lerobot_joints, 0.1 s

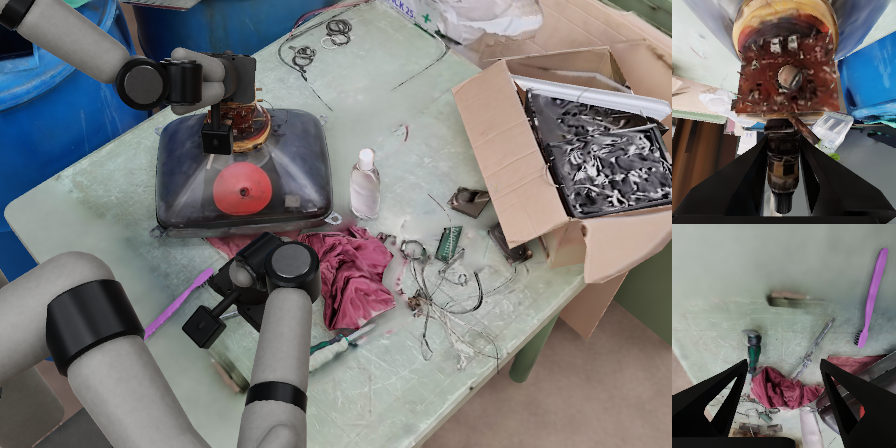R joints -9 77 -13 -142 -27 -49 -86, 302 -182 108, -1 1 -100, 1 100 1, 89. L joints -111 18 -110 -97 -17 33 -63, 509 94 260, 60 48 -64, -63 78 -1, 33. Camera 5 -628 1086, 41 41 -82, 70 -71 0
{"right_j1.pos": -8.8, "right_j2.pos": 76.7, "right_j3.pos": -13.1, "right_j4.pos": -141.6, "right_j5.pos": -26.8, "right_j6.pos": -49.0, "right_j7.pos": -86.4, "right_grip.pos": 99, "left_j1.pos": -110.9, "left_j2.pos": 18.2, "left_j3.pos": -109.8, "left_j4.pos": -96.6, "left_j5.pos": -17.2, "left_j6.pos": 32.6, "left_j7.pos": -62.9, "left_grip.pos": 37}

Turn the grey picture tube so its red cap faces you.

{"right_j1.pos": -8.8, "right_j2.pos": 76.7, "right_j3.pos": -13.1, "right_j4.pos": -141.6, "right_j5.pos": -26.8, "right_j6.pos": -49.0, "right_j7.pos": -86.4, "right_grip.pos": 99, "left_j1.pos": -111.4, "left_j2.pos": 20.5, "left_j3.pos": -111.0, "left_j4.pos": -97.9, "left_j5.pos": -18.4, "left_j6.pos": 30.7, "left_j7.pos": -60.0, "left_grip.pos": 0}
